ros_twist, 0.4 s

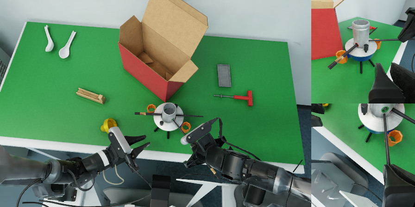R 132 -119 115, 37 30 -88, 63 -77 0, 5. L 135 45 126, 53 -77 -35, -83 -56 0, 20. Camera -30 1 861, 38 2 -93, 7 -100 0

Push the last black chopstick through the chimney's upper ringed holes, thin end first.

right_twist: {linear: {x: 0.000, y: -0.001, z: -0.007}, angular: {x: 0.00, y: 0.00, z: 0.00}}
right_gripper: {position: 0.000}
left_twist: {linear: {x: 0.000, y: 0.000, z: 0.000}, angular: {x: 0.00, y: 0.00, z: 0.00}}
left_gripper: {position: 0.020}
